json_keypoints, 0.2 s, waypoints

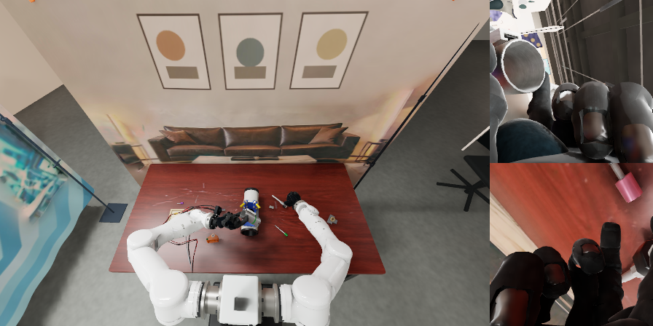R 596 -312 28, 4 -17 -98, -98 -21 -1, 26, tips -53 -136 167, -25 -167 161, -30 -151 102, -14 -149 95, -3 -130 70. L 394 10 298, 59 -80 -13, -62 -55 56, 42, tips -33 126 204, -16 173 194, -1 133 118, 2 131 100, 14 126 83. Camera -71 -30 1282, 63 4 -77, 4 -100 -2
{"right": {"points": [590.8, -291.4, 146.6, 618.4, -306.7, 28.6, 573.4, -316.5, 28.3], "thumb": [-53.0, -136.0, 167.4], "index": [-25.4, -167.3, 160.8], "middle": [-30.2, -150.7, 101.8], "ring": [-13.8, -149.1, 95.1], "little": [-2.5, -130.1, 69.7]}, "left": {"points": [323.0, 106.2, 313.4, 374.2, -6.7, 315.9, 412.9, 27.2, 280.8], "thumb": [-33.0, 125.9, 204.4], "index": [-15.6, 172.7, 193.8], "middle": [-0.9, 133.1, 117.8], "ring": [2.3, 131.3, 99.7], "little": [14.2, 125.9, 83.2]}}

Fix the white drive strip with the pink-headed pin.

{"right": {"points": [591.4, -296.2, 138.8, 618.6, -312.8, 21.0, 575.4, -321.5, 20.5], "little": [-2.6, -130.1, 69.5]}, "left": {"points": [322.8, 105.9, 313.4, 378.4, -3.1, 311.9, 408.5, 23.3, 284.6], "thumb": [-33.5, 125.9, 204.4], "index": [-16.2, 173.5, 194.1], "ring": [2.2, 131.4, 99.6], "little": [14.3, 125.8, 83.4]}}
